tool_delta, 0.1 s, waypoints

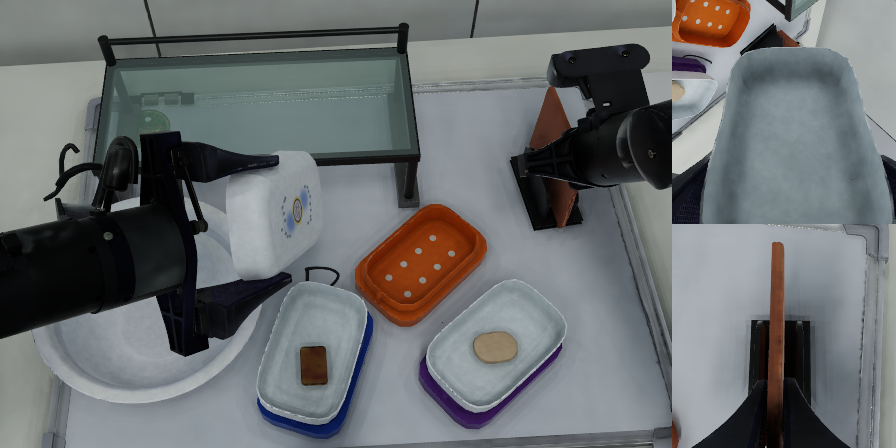R 222 627 455, -9 85 52, 99 0 16, 5. L -58 470 290, 75 43 51, -9 -69 72, 77. Camera 729, -1 85 52, 100 1 0

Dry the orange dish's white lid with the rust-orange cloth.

R500499500500500499495 L500499499500501501489
